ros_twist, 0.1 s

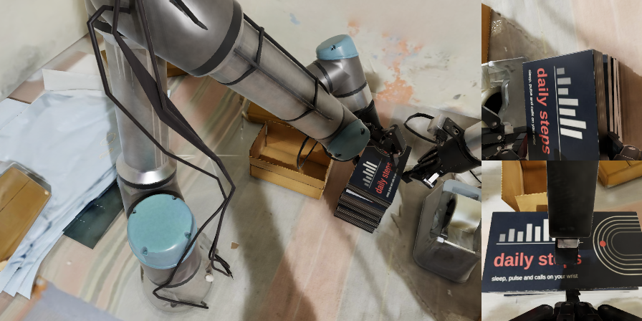R 514 55 110, -2 44 -90, 98 17 6, 1. L 493 128 117, 14 -50 -85, -12 84 -52, 88. Camera -117 -1 702, 49 47 -73, 69 -72 0

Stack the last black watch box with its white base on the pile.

right_twist: {linear: {x: 0.007, y: -0.014, z: 0.002}, angular: {x: 0.00, y: 0.00, z: 0.00}}
right_gripper: {position: 0.000}
left_twist: {linear: {x: -0.010, y: 0.031, z: -0.001}, angular: {x: 0.00, y: 0.00, z: 0.00}}
left_gripper: {position: 0.087}
